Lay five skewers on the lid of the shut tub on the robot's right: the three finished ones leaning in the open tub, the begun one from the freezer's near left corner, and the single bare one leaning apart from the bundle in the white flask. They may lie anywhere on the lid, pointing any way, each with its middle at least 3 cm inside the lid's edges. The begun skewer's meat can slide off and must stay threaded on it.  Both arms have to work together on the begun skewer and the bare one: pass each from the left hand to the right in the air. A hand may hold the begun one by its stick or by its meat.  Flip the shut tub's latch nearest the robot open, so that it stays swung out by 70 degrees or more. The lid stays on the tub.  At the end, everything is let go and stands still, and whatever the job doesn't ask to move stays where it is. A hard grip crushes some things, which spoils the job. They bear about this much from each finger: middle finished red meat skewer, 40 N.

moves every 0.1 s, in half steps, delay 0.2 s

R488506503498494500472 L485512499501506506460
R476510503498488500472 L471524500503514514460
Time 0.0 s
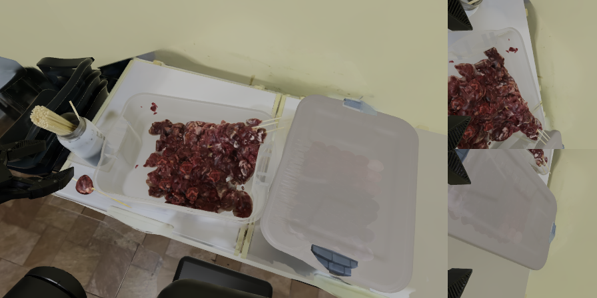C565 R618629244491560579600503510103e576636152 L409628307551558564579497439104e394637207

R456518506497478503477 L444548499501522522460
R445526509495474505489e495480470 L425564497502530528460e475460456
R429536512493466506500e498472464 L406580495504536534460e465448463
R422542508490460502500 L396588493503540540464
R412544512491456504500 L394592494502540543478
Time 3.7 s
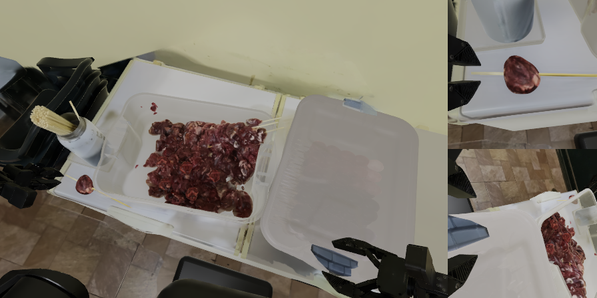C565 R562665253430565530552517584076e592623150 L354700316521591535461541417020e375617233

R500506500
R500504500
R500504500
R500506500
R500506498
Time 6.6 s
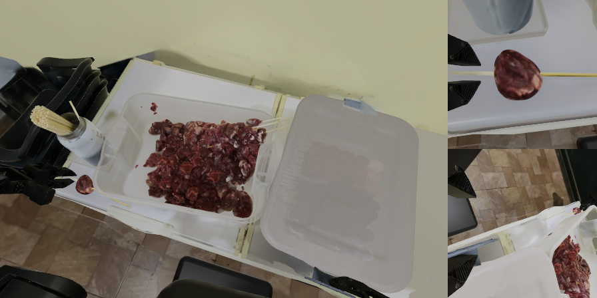C565 R555664231430565530553518583076e572614131 L357712321521591535461541418020e377619242

R505452513e530486503
R506466509
R503482505
R500492502
hold
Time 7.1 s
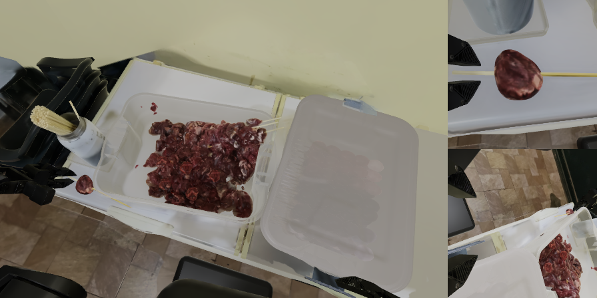C565 R556654232430565531553518583076e575612131 L357712321521591535461541417020e377619242

hold
hold
R498498500502498500467 L500500500500502500480
R498500500502498500467 L500500500500502500480
R500500500500500500474 L498498500500502500488
R500500500500500502490
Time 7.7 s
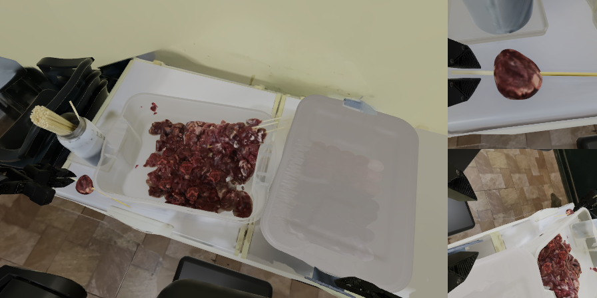C565 R556653232430565531553517583069e575612131 L357713321521591535461541418013e377619242

Re512482497 L497482495
Re514480497 L497464488
R502504500 L493442469
L491432451
L492412438502500500498
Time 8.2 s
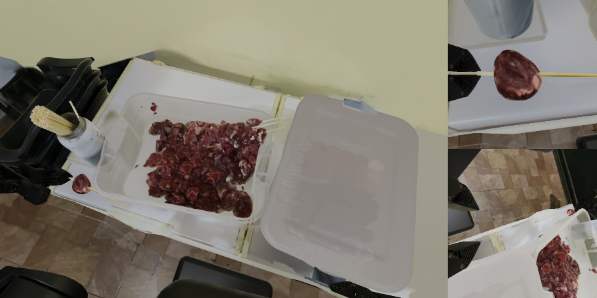C565 R555653232430564530552517584043e576610131 L357707320522591535460541418003e376618238

L497396435504500499498
R500498502 L507384449509502496498
L517380467513502495498
R500500502 L545386483515504494498
R500500502502500500500e505488497 L568396490519504492498
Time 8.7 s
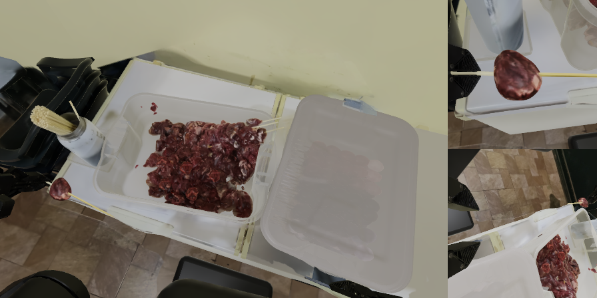C565 R555653233430564531552517584043e577610131 L358680308525589540461546420003e375617218

R499498513506500501500e506494499 L594420499519504492498
R498496519508500500500 L612440503519502492498
R494490545519502502500 L627456509521504491498
R493486565526502504500 L630464513520504489498
R491482584534502506500 L636470520520504489498
